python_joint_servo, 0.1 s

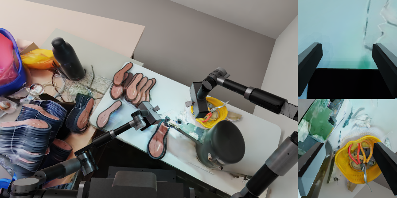R joints -132 -68 -54 101 -46 60 -55, 465 -253 328, 1 0 -100, 99 17 1, 44. L joints -110 -103 147 -77 -4 63 -9, 543 -83 30, 37 -45 -81, -78 -63 0, 46. Camera 67 -25 1356, 39 1 -92, 6 -100 2
right.servo_j([-2.309, -1.187, -0.934, 1.756, -0.806, 1.044, -0.957])
right.gripper.move(0.044)
left.servo_j([-1.913, -1.803, 2.570, -1.349, -0.076, 1.107, -0.155])
left.gripper.move(0.046)

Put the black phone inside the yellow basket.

left.servo_j([-1.914, -1.803, 2.573, -1.315, -0.081, 1.076, -0.155])
